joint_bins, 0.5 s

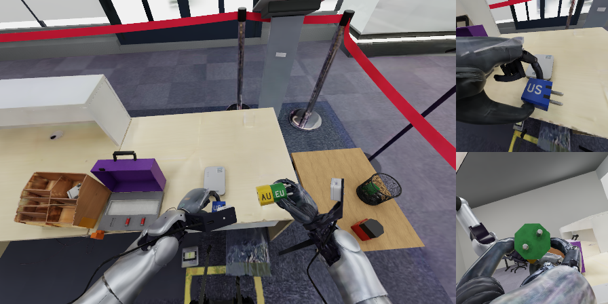R joints -11 -8 9 -64 -24 35 -23, 391 -159 212, 2 92 39, 96 10 -27, 41, tips 72 93 130, 61 146 131, 38 110 68, 21 117 74, -1 120 70. L joints -23 -2 -41 -65 -42 -8 11, 399 18 71, -1 -51 -86, -100 6 -2, 44, tips 54 -92 137, 44 -153 138, 17 -116 74, -1 -125 83, -22 -128 77. Camera 227 -33 638, 58 1 -82, -3 -100 -3

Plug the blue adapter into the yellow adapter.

126 148 129 122 140 112 137 69 128 128 128 128 128 128 128 128 128 128 128 128 128 128 128 146 146 123 60 116 144 156 74 128 128 128 128 128 128 128 128 128 128 128 128 128 128 128
